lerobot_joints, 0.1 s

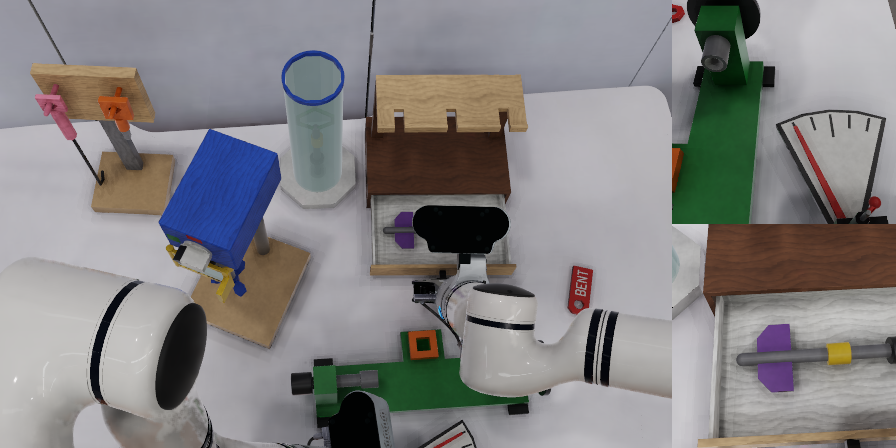R joints 55 101 31 75 33 -64 -95, 412 -131 30, 42 -4 -91, -9 -100 0, 18. L joints -104 -105 38 -102 -137 -34 209, 189 -27 52, 2 -51 -86, -100 -5 1, 30. Camera 133 33 914, 39 -4 -92, -9 -100 0
{"right_j1.pos": 54.7, "right_j2.pos": 100.7, "right_j3.pos": 30.6, "right_j4.pos": 75.5, "right_j5.pos": 33.1, "right_j6.pos": -64.2, "right_j7.pos": -94.9, "right_grip.pos": 33, "left_j1.pos": -103.6, "left_j2.pos": -105.0, "left_j3.pos": 37.6, "left_j4.pos": -101.8, "left_j5.pos": -136.8, "left_j6.pos": -33.9, "left_j7.pos": 209.0, "left_grip.pos": 56}

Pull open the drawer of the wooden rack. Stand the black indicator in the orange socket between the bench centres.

{"right_j1.pos": 54.1, "right_j2.pos": 100.6, "right_j3.pos": 29.9, "right_j4.pos": 77.5, "right_j5.pos": 32.0, "right_j6.pos": -65.4, "right_j7.pos": -93.6, "right_grip.pos": 14, "left_j1.pos": -103.5, "left_j2.pos": -105.0, "left_j3.pos": 37.5, "left_j4.pos": -101.8, "left_j5.pos": -136.7, "left_j6.pos": -34.2, "left_j7.pos": 209.2, "left_grip.pos": 0}
